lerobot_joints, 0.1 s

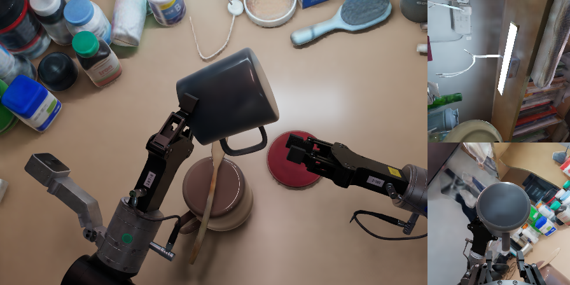R joints -21 32 -5 -104 75 16 48, 359 -110 202, 54 79 28, 62 -15 -77, 37. L joints 3 17 22 -108 -104 22 -15, 428 0 281, 64 -69 34, -26 22 94, 7. Camera 139 -44 884, 36 5 -93, -28 -95 -16
{"right_j1.pos": -20.9, "right_j2.pos": 31.5, "right_j3.pos": -5.3, "right_j4.pos": -103.6, "right_j5.pos": 75.1, "right_j6.pos": 16.0, "right_j7.pos": 48.1, "right_grip.pos": 53, "left_j1.pos": 3.5, "left_j2.pos": 17.2, "left_j3.pos": 22.0, "left_j4.pos": -107.7, "left_j5.pos": -103.8, "left_j6.pos": 22.3, "left_j7.pos": -15.4, "left_grip.pos": 11}

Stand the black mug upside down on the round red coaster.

{"right_j1.pos": -16.3, "right_j2.pos": 31.2, "right_j3.pos": -7.4, "right_j4.pos": -102.1, "right_j5.pos": 73.8, "right_j6.pos": 17.0, "right_j7.pos": 47.5, "right_grip.pos": 54, "left_j1.pos": 3.5, "left_j2.pos": 17.2, "left_j3.pos": 22.0, "left_j4.pos": -107.7, "left_j5.pos": -103.8, "left_j6.pos": 22.3, "left_j7.pos": -15.4, "left_grip.pos": 0}
